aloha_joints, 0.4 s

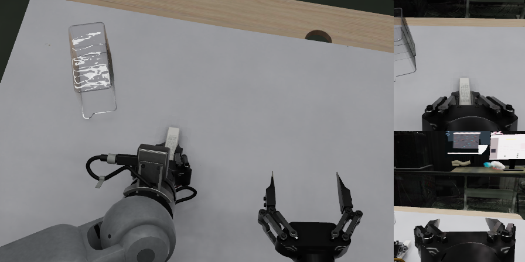R joints -77 48 -6 131 30 -13 41, 435 -115 191, 95 17 -26, 18 -98 0, 86. L joints 40 -60 27 -105 -73 21 -66, 513 95 16, 71 3 -70, 4 -100 0, 21. Camera 111 -27 1032, 39 8 -92, 19 -98 0
[0.701, -1.049, 0.476, -1.827, -1.281, 0.372, -1.154, 0.24, -1.351, 0.831, -0.098, 2.288, 0.532, -0.218, 0.723, 0.99]

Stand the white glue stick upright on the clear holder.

[0.664, -1.020, 0.470, -1.893, -1.320, 0.469, -1.195, 0.08, -1.351, 0.831, -0.098, 2.288, 0.532, -0.218, 0.723, 1.00]
